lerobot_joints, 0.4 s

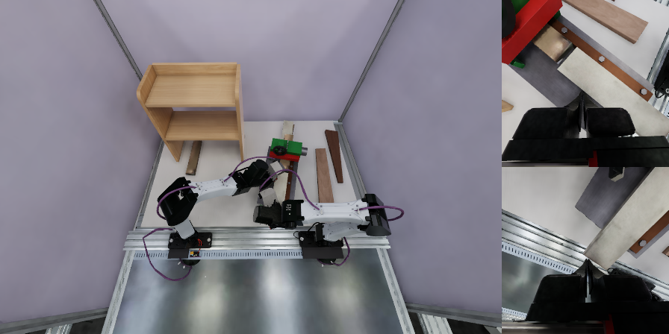R joints 84 73 55 -57 24 55, 68 -73 118, 45 19 -87, 43 -90 2, 0. L joints -56 97 61 1 7 4, 244 -88 114, 36 -73 -58, -90 -44 0, 0. Camera -180 11 964, 52 1 -85, -1 -100 -1
{"right_j1.pos": 84.1, "right_j2.pos": 73.0, "right_j3.pos": 55.0, "right_j4.pos": -57.0, "right_j5.pos": 24.3, "right_j6.pos": 55.1, "right_grip.pos": 0, "left_j1.pos": -56.4, "left_j2.pos": 97.3, "left_j3.pos": 60.6, "left_j4.pos": 0.5, "left_j5.pos": 6.6, "left_j6.pos": 4.3, "left_grip.pos": 0}

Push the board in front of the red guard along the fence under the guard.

{"right_j1.pos": 76.3, "right_j2.pos": 73.3, "right_j3.pos": 54.9, "right_j4.pos": -56.3, "right_j5.pos": 25.4, "right_j6.pos": 58.8, "right_grip.pos": 0, "left_j1.pos": -53.5, "left_j2.pos": 101.0, "left_j3.pos": 64.5, "left_j4.pos": 2.5, "left_j5.pos": 10.2, "left_j6.pos": 5.6, "left_grip.pos": 0}
